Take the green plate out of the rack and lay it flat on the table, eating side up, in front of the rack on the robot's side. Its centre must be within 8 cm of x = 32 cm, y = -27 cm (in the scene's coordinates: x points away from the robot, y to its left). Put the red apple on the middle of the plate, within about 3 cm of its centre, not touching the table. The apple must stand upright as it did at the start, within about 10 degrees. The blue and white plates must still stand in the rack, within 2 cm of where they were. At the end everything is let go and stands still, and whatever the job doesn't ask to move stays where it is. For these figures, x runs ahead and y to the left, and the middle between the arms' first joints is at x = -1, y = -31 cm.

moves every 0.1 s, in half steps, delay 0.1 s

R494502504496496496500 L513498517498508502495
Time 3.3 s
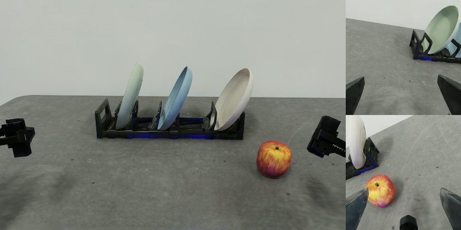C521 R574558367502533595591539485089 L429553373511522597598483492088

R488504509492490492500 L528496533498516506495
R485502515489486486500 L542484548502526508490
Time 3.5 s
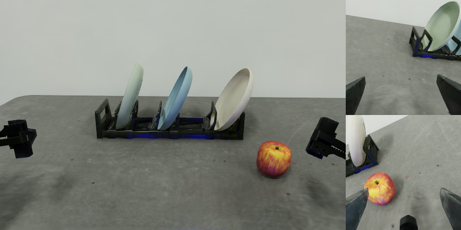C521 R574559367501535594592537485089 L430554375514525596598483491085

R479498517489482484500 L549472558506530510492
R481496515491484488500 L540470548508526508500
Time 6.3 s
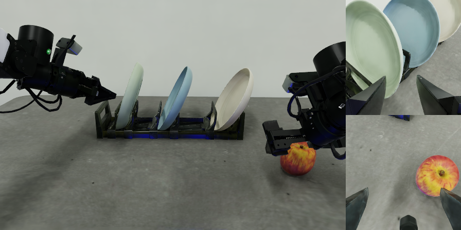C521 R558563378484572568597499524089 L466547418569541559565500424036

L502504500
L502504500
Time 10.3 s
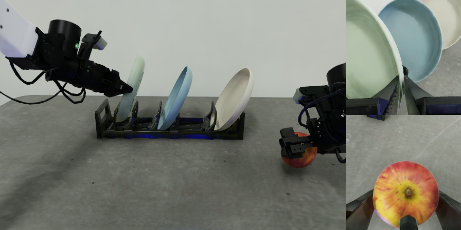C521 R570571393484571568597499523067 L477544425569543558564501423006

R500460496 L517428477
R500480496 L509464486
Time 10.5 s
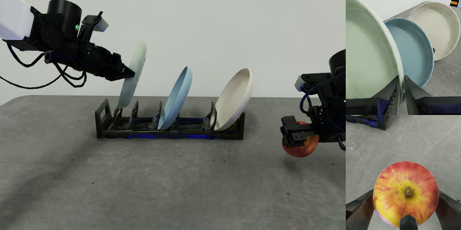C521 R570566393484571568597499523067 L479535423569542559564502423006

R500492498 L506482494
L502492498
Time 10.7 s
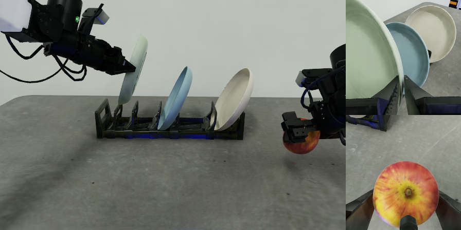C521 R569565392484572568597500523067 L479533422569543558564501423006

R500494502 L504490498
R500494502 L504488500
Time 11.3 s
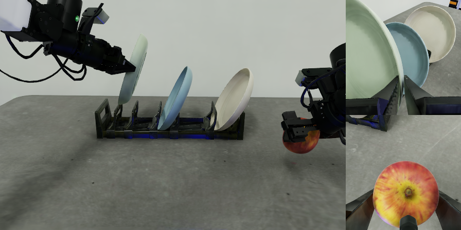C521 R569565393484572568597500523067 L479533422569543558564501423006

L502496500
hold
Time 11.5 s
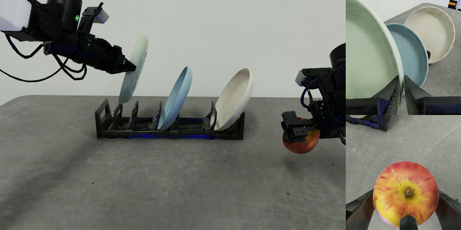C521 R569565393484572568597500523067 L480532422570542558564501423006

hold
hold
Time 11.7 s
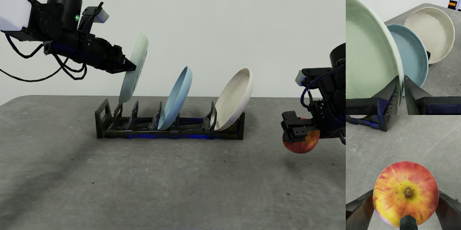C521 R569565393484572568597500523067 L480532422570542558564501423006

hold
R478500501 L501504478500502508495
R456500502 L504510456501504518495
R444498503 L503520436501504530495
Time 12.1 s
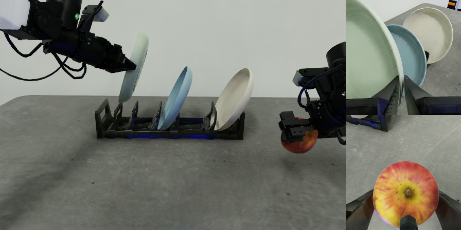C521 R567565393484572568597499524067 L480531419569543558563503422006

R446500502 L501530428502506536495
R456500502 L495530440501504532495
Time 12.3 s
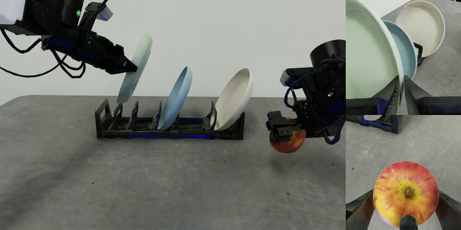C521 R561565393484572567597499525067 L481532413567548557560509421006

R456498502 L495528440501504532495
R450498504 L497528434502504536495
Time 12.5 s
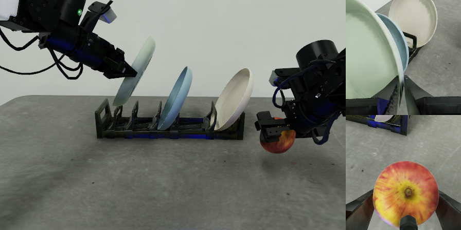C521 R556565393484572567597499525067 L482533407563553556557516420006

R458500504 L497526440501504532495
R456500504 L495532442504504534495
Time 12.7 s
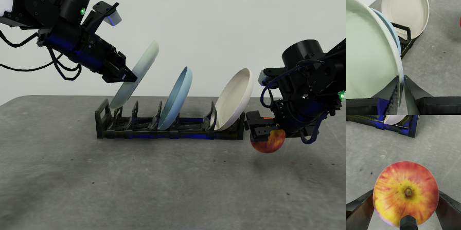C521 R551565393483572567597499525067 L483534400559558555554523419006

R448498502 L495538436504504538495
R456498502 L496532448501502530495
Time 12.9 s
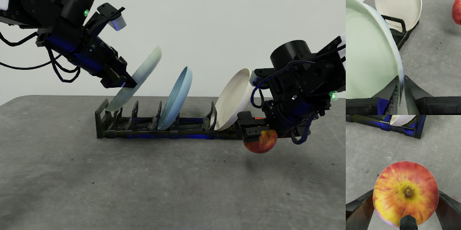C521 R547565393484572567597499525067 L483536394555563555549529418006

R462500504 L496538454501502532495
R458500504 L498548448504502538495
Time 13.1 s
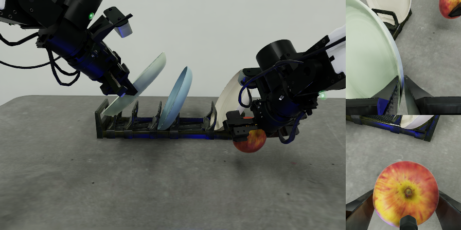C521 R542565393484572567597499525067 L484538389550567555545534418006

R470498501 L496540460501502530495
R490498500 L494544464503502532495
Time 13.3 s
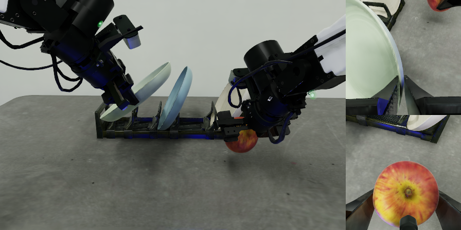C521 R538565394483572567597499525067 L485542384545571554539539417006

L498554462506502540495
L497546468503504532495
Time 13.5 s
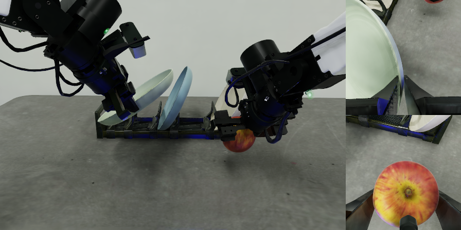C521 R537565394484572568597499524067 L486545381539574556534544417006

L495550474503502532495
L499558474506502536495
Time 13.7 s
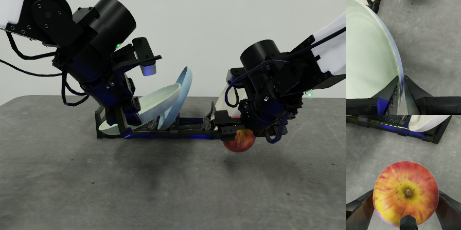C521 R537565394484572568597499524067 L487550378533577555528548417006

L499550478503502530495
L495552478503502532495
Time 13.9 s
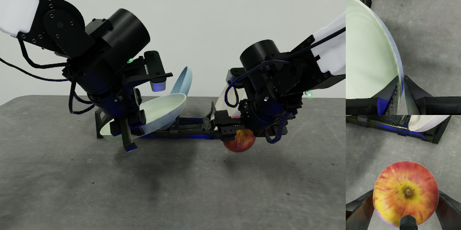C521 R537565394484572568597499524067 L488555375527579555520551417006

L497556478508502538495
L497548480505502530495
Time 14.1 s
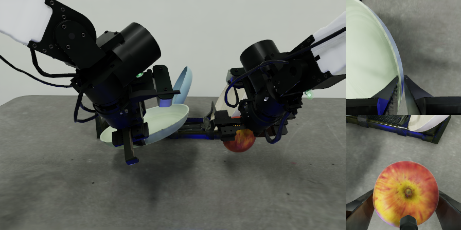C521 R537565394484572568597499524067 L489559372521580556514554417006

L493548482505500528495
L493550484507498528495
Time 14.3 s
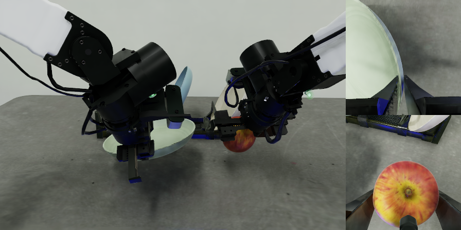C521 R537565394484572568597499524067 L490564370515581556507556417006

L495552480507500528495
L492530490507498520495
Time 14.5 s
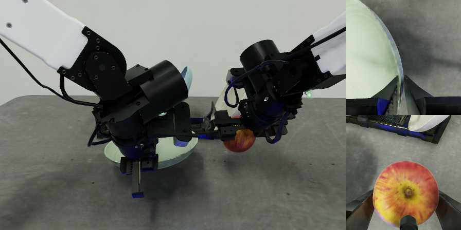C521 R537565394484572568597499524067 L491569368510582557501557418006

L488524499505496512495
L486526503504496510495
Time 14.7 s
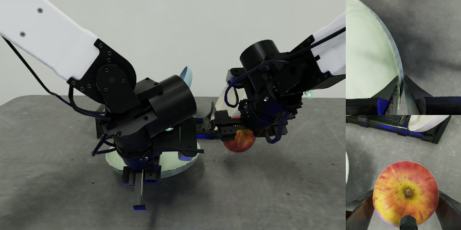C521 R537565394484572568597499524067 L491572366506582558498558418006

L488528503504498508495
L488524503504498508495
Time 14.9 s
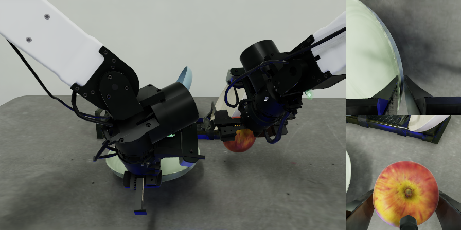C521 R537565394484572568597499524067 L492575366505581558498558418006

L488518503504498506495
L486518503504498506495
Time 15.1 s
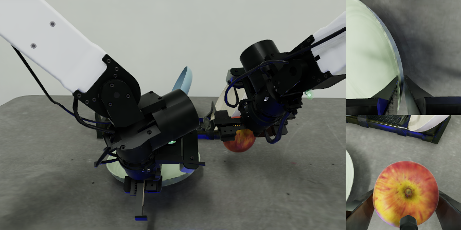C521 R537565394484572568597499524067 L492577366505581558498558419006

L486518503504498508495
L486518503502498508495
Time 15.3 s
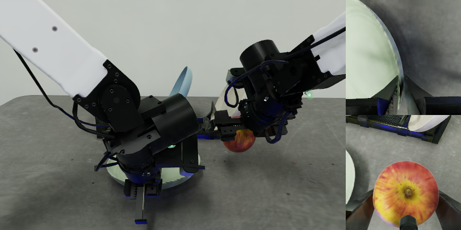C521 R537565394484572568597499524067 L492578366505581558498558419006

L486514501502498508495
L486512501502498506495
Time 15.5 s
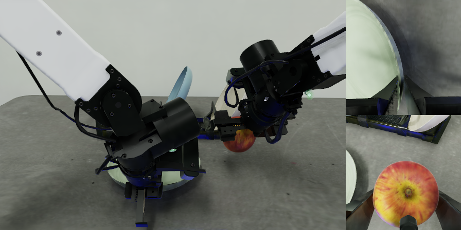C521 R537565394484572568597499524067 L492579366505581558497559419006

L486510499502498506495
L486508499500498506495
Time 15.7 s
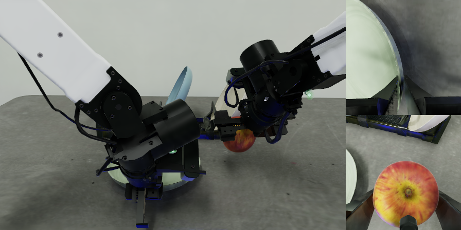C521 R537565394484572568597499524067 L492580367505580559497559420006

L486508499500498506495
L486508497500498506495
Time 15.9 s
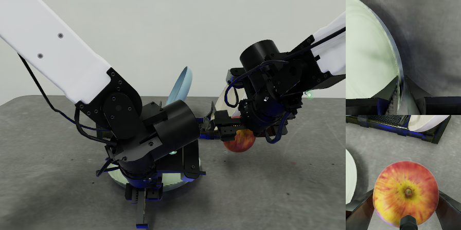C521 R537565394484572568597499524067 L492580367505580559497560420006

L486506499500498506495
L488506499
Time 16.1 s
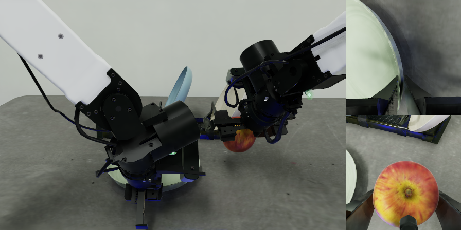C521 R537565394484572568597499524067 L491580367504580560497560420006

L490504498
L492504498
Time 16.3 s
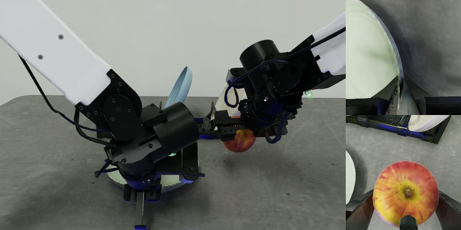C521 R537565394484572568597499524067 L491580367503580560497560420006

L496502498
hold
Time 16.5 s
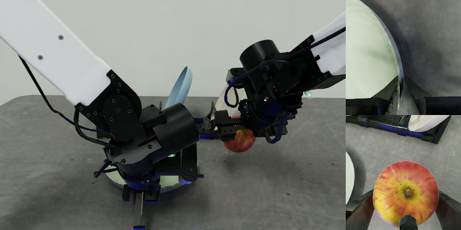C521 R537565394484572568597499524067 L490580367503580560497560420006

hold
L498500498498500502514
L498500498498500502514
L501478486500500500525
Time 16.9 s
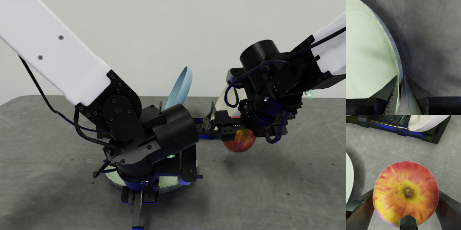C521 R537565394484572568597499524067 L490581366501581559496559420013

L505454476502500496517
L487432471504496492512
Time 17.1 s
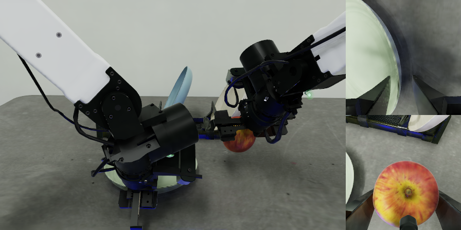C521 R537565394484572568597499524067 L490578365501581559496559419029

L469424473505492488505
L443422487507486480500
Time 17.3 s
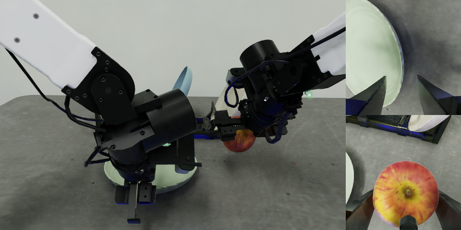C521 R537565394484572568597499524067 L488571362504580560499560420036

L426426495509480472500
L420424502511478467500
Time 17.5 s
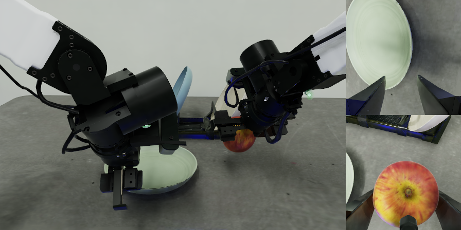C521 R537565394484572568597499524067 L483564360508579561508561421038

L422422502511478467500
L428428501509480470500
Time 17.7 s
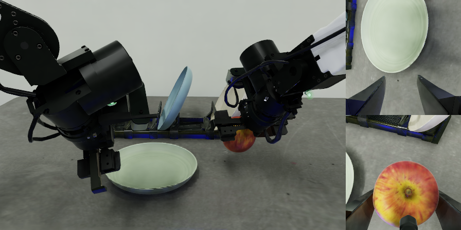C521 R537565394484572568597499524067 L475556360512575565521562424038

L430434501509482474500
L460462502505490484500
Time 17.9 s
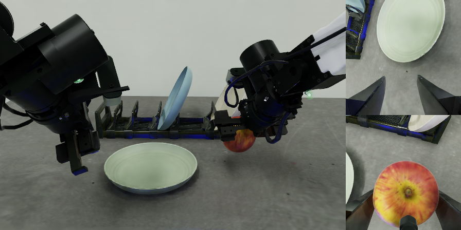C521 R537565394484572568597499524067 L468549361515572568532561428038

L486488501502496494500
hold
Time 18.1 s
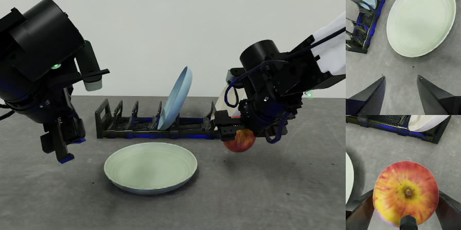C521 R537565394484572568597499524067 L465546361516570569536561430038

hold
L502496500
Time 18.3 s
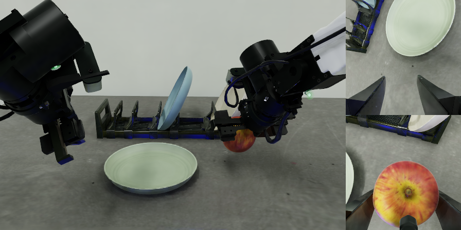C521 R537565394484572568597499524067 L464546361516571569536561429038

L502496500
L502496502
L502496502
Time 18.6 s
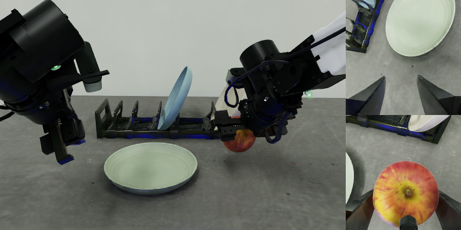C521 R537565394484572568597499524067 L464546361516571569537561429038

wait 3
R476500499500496500490
R454500496500494500490
R434500495500492500490
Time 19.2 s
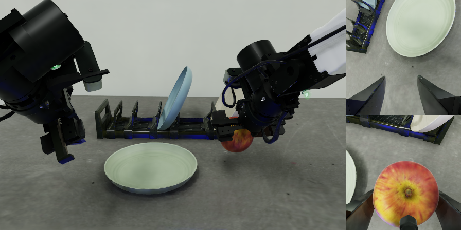C521 R535565394484572567597499525067 L465546361516570569537561430038

R430500495500492500490
R434500495500492500490
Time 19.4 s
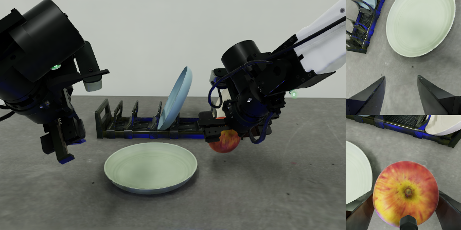C521 R527565393481572567596498529067 L465546361516570569537561430038

R434502495500492500490
R432502495500492500490
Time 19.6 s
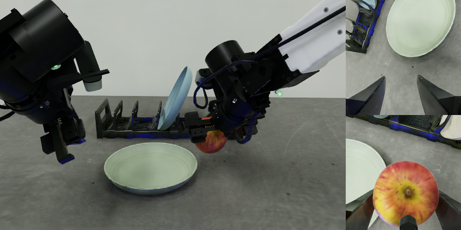C521 R520565393479572566595498532067 L465546361516570569537561430038

R434502493500494500490
R434502495500494500490
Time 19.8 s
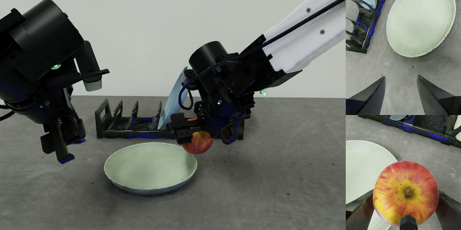C521 R513565392477572566594498535067 L465546361516570569537561430038

R432506495500494500490
R436508495500494500490
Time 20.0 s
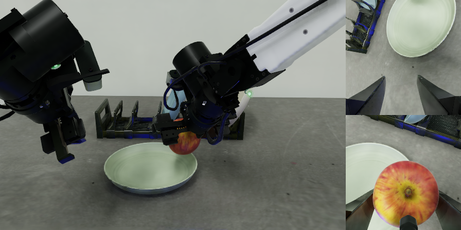C521 R506565392475572565593499537067 L465546361516570569537561430038

R444522495
R456530496500498498490
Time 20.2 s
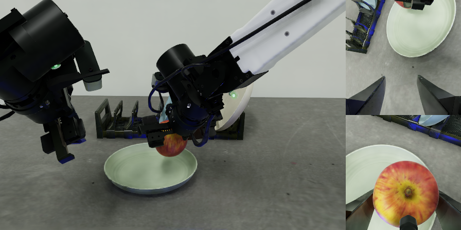C521 R500566391473572564592499540067 L465546361516570569537561430038

R464532498
R470522501
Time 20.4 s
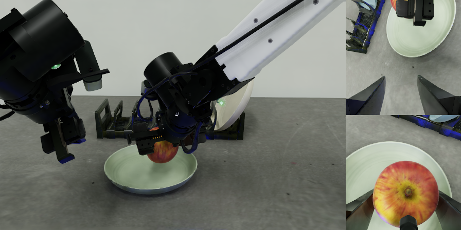C521 R496570390474573563591498541067 L465546361516570569537561430038

R480520503
R488520503
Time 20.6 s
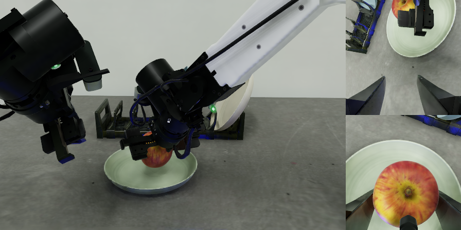C521 R493572390473573563591498541067 L465546361516570569537561430038

R494518502
R494518500
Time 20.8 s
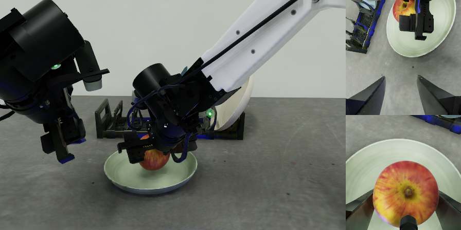C521 R492573390473572564591498541067 L465546361516570569537561430038

R496518500
R496518500
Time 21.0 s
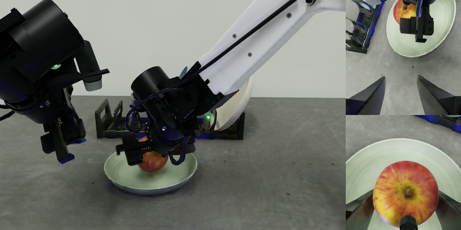C521 R491575390473572564591498540067 L465546361516570569537561430038

R498518500
R498516500
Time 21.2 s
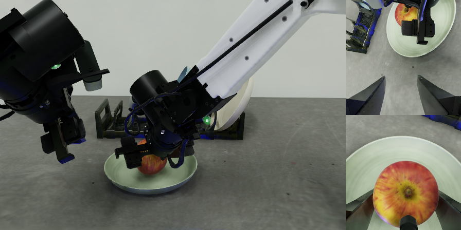C521 R491576390473572564591498540067 L465546361516570569537561430038

R500510500
R502506500
